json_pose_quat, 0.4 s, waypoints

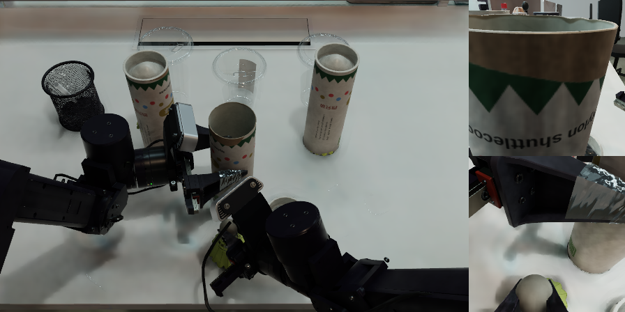R 331 25 63, 61 60 -52, 70 -71 -1, 16. L 427 18 116, 21 -98 -5, -98 -21 0, 65. Camera -4 9 702, 59 1 -81, 1 -100 -1
{"right": {"position": [0.331, 0.025, 0.063], "rotation": [0.188, -0.807, -0.328, -0.453], "gripper": 0.016}, "left": {"position": [0.427, 0.018, 0.116], "rotation": [0.432, 0.563, -0.454, 0.539], "gripper": 0.065}}

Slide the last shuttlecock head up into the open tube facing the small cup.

{"right": {"position": [0.335, 0.017, 0.215], "rotation": [0.266, -0.844, -0.276, -0.375], "gripper": 0.000}, "left": {"gripper": 0.024}}
